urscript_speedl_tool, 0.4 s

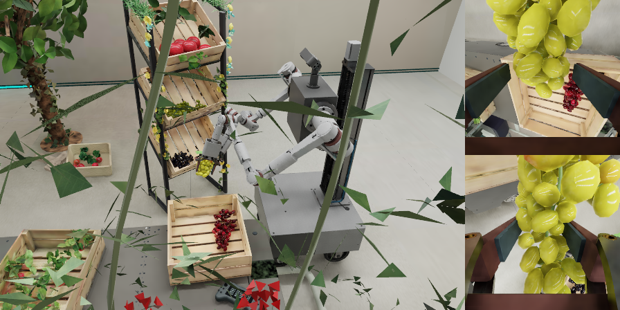R -131 1184 1633, -51 82 -25, -84 -42 34, 51. L -153 1142 1503, -31 94 -16, 94 33 11, 76. Camera 1419, 0 56 83, 100 0 0

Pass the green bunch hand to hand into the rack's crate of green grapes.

speedl(in_tool([0.000, 0.000, 0.000, 0.00, 0.00, 0.00]), a=5) # right
rq_move(219) # right
speedl(in_tool([-0.011, 0.000, -0.119, 0.00, 0.00, 0.03]), a=5) # left
rq_move(0) # left
